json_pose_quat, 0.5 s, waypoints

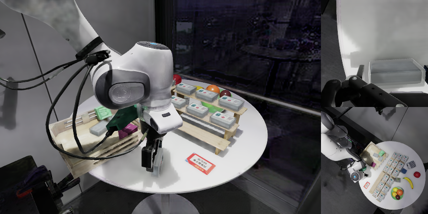R 463 -177 39, 0 5 -100, 86 51 3, 83. Camera 200 -490 453, 60 64 -49, 73 -69 -1
{"arm": {"position": [0.463, -0.177, 0.039], "rotation": [0.012, -0.494, -0.869, -0.023], "gripper": 0.083}}

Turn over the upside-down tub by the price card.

{"arm": {"position": [0.477, -0.182, 0.030], "rotation": [0.259, -0.471, -0.828, -0.157], "gripper": 0.084}}
